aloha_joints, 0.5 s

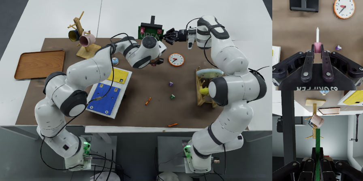R joints 3 14 -1 -104 82 108 64, 649 -151 299, 15 96 -25, -99 16 0, 8. L joints -44 18 -13 -95 14 131 -51, 501 -107 200, 30 -15 -94, -13 -98 12, 19. Camera -168 -4 1145, 44 1 -90, 2 -100 0
[-0.760, 0.306, -0.235, -1.662, 0.252, 2.285, -0.883, 0.21, 0.048, 0.242, -0.012, -1.823, 1.438, 1.880, 1.124, 0.09]

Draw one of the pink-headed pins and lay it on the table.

[-0.805, 0.386, -0.217, -1.720, 0.333, 2.350, -0.951, 0.00, 0.048, 0.242, -0.012, -1.823, 1.438, 1.881, 1.124, 0.00]
